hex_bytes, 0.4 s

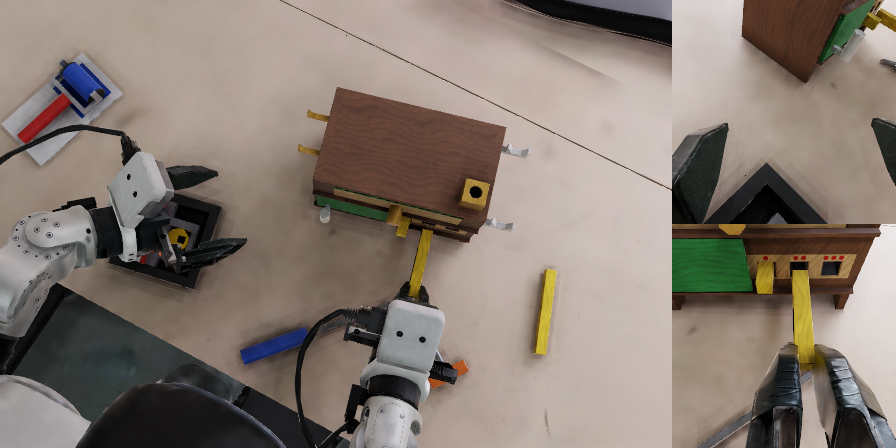R 76 778 80, 22 50 84, 97 -1 -25, 10. L -119 780 170, 87 39 28, 40 -27 -87, 82. Camera 832, 0 98 19, 100 0 0

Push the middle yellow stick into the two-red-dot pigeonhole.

8247FC8407F27C57F2FFF800800800800800800000
